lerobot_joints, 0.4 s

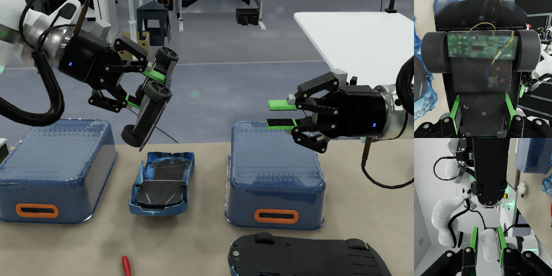R joints -17 5 23 -130 93 94 -43, 491 -100 263, 1 100 1, -1 1 -100, 30. L joints -18 15 11 -102 -68 104 26, 603 106 254, -3 -87 -49, -3 -49 87, 62. Camera -85 34 571, 86 -3 -52, -4 -100 0
{"right_j1.pos": -17.3, "right_j2.pos": 5.4, "right_j3.pos": 22.8, "right_j4.pos": -130.2, "right_j5.pos": 93.0, "right_j6.pos": 93.8, "right_j7.pos": -43.1, "right_grip.pos": 34, "left_j1.pos": -17.6, "left_j2.pos": 14.5, "left_j3.pos": 11.5, "left_j4.pos": -102.3, "left_j5.pos": -68.4, "left_j6.pos": 104.3, "left_j7.pos": 25.6, "left_grip.pos": 70}

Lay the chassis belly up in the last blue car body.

{"right_j1.pos": -15.1, "right_j2.pos": 4.6, "right_j3.pos": 24.5, "right_j4.pos": -131.6, "right_j5.pos": 96.1, "right_j6.pos": 96.5, "right_j7.pos": -44.2, "right_grip.pos": 33, "left_j1.pos": -16.9, "left_j2.pos": 14.3, "left_j3.pos": 8.7, "left_j4.pos": -105.5, "left_j5.pos": -80.9, "left_j6.pos": 102.6, "left_j7.pos": 30.4, "left_grip.pos": 24}
